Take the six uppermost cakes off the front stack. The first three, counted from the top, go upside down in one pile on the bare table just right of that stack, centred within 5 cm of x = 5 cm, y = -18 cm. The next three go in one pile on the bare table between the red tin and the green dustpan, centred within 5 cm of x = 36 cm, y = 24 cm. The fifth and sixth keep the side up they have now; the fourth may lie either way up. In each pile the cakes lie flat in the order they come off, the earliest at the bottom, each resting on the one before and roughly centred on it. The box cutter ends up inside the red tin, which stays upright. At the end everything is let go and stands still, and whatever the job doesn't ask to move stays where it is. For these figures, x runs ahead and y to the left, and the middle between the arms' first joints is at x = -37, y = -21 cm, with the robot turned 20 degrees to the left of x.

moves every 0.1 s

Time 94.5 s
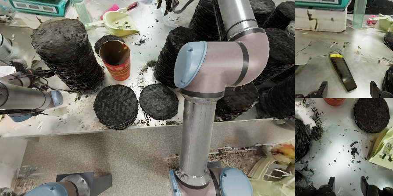C564 R523623442485597517431477569050 L363673378509559580600495492077

L499502502
hold
hold
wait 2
L501504505500500500508
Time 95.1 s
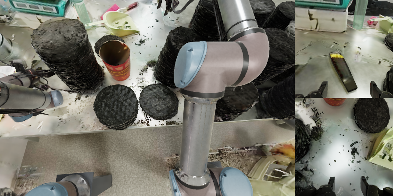C564 R523623442485597517431477569050 L363673379510559580600494493077

L502507509500500500508
L503511514500500500508
L503512517500500500508
L503513519
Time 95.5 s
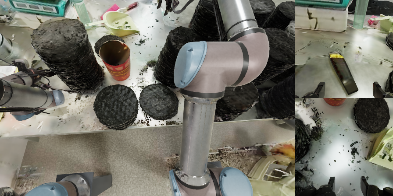C564 R523623442485597517431477569050 L363675381510559580600494493086

L504513520
L504514520
L504514520
L503515519
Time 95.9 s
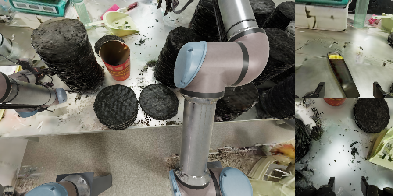C564 R523623442485597517431477569050 L364679386510559580600493493086

L503516519
L503517518
L503517517
L503515515
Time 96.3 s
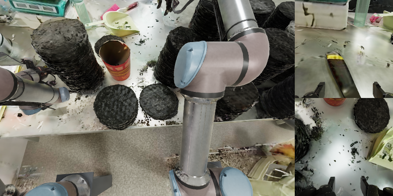C564 R523623442485597517431477569050 L364682391510559580600493493086

L502511510
L502507507
L501504504500500499460
L501502502500500499460
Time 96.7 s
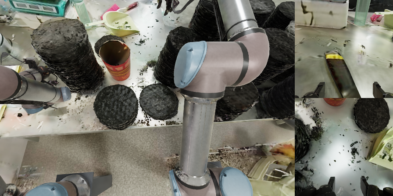C564 R523623442485597517431477569050 L365684392510559580600493493086

L501501501500500499460
hold
L500500500500500500460
L500500500500500500460
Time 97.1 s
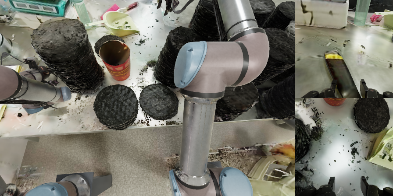C564 R523623442485597517431477569050 L365685393510559580599493493045

L500500500500500500460
L500500500500500500460
L500500500500500500463
L500500500500500501463
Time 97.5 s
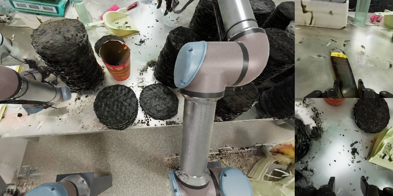C564 R523623442485597517431477569050 L365685393510559580599492493037

L500500500500500501463
hold
hold
hold
hold
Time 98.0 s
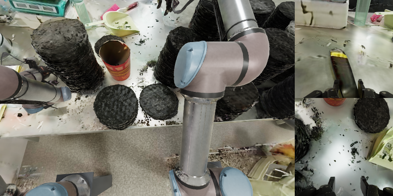C564 R523623442485597517431477569050 L365685393510559580600493493037

L500494499
L500488499
L500482499
L500477500
L500475500
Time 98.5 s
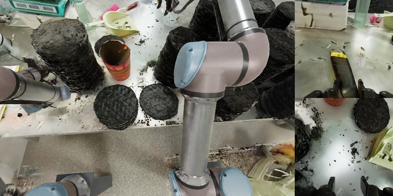C564 R523623442485597517431477569050 L365682393510559580600493493037

L500474500
L500473501
L499473501
L499479501
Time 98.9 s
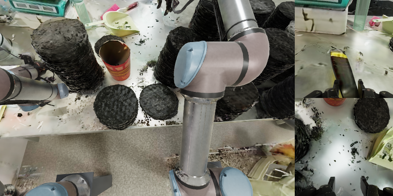C564 R523623442485597517431477569050 L365676393510559580600493493037

L499485500
L500491500
L500494500
L500496500
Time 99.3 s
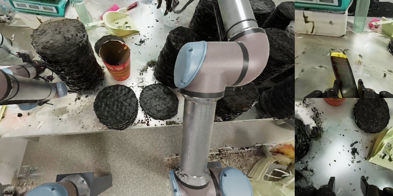C564 R523623442485597517431477569050 L365673393510559580600493493037

L499497500
L499498500
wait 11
L500496500
L498483498499500498490
L496465496498500497490
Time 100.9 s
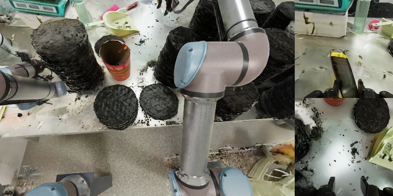C564 R523623442485597517431477569050 L364671393510559580599493493037

L493443491497501495490
L492422484496501494490
L492405476495501493490
L494394466494500492490
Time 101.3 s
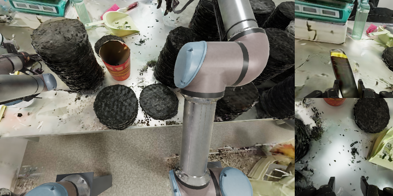C564 R523623442485597517431477569050 L363654390513561578599488492037

L497390457493500492490
L500392450494500492490
L503401447494500492490
L505417450495500493490
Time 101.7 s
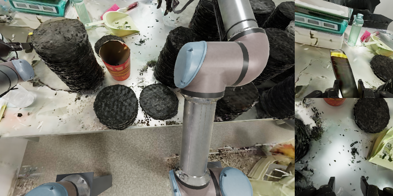C564 R523623442485597517431477569050 L362629379518564575598481493037

L505438460496500495490
L504460473498500496490
L502477484
L501488491
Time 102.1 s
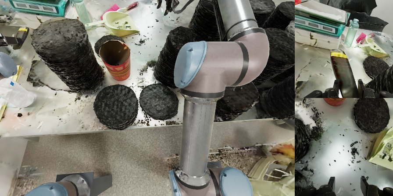C564 R523623442485597517431477569050 L363617371520565574597477494037

L501495496
L500498498
hold
hold
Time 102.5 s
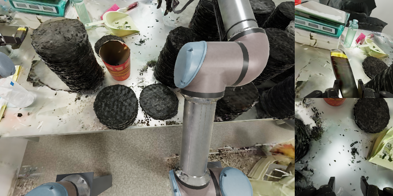C564 R523623442485597517431477569050 L363616370520565574597477494037

L501500502499500501490
L502500507498501502490
L505499516496503503490
L509498527494505505490
L513499538492508507490
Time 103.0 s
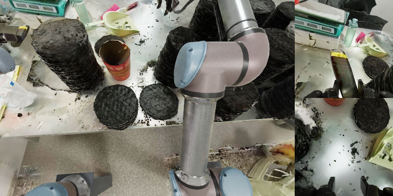C564 R523623442485597517431477569050 L364615373520566572597478493037

L519498548490510510490
L526497555488513512490
L533495560486515514490
L540494563484518516490
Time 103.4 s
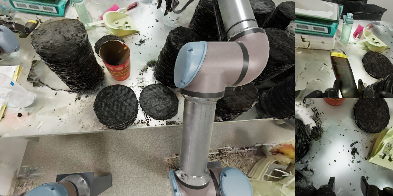C564 R523623442485597517431477569050 L370614386520575563598487484037

L547492562483520518490
L554491560482523519490
L561489555481525520490
L566487549481527521490
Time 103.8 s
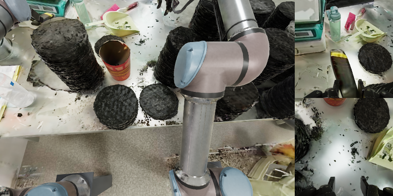C564 R523623442485597517431477569050 L380611399518585550596496471036

L569486541481528521490
L571484533481529522490
L571483525481529521490
L570483517482529521490
